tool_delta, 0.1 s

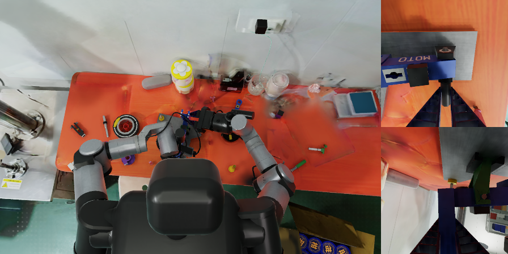R -22 1140 417, -82 49 31, -24 20 -95, 20. L -99 1205 260, 1 100 0, -24 0 -97, 15. Camera 1244, 0 95 31, 100 0 0

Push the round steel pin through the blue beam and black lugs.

R500500500500500500480 L506499499500501500485
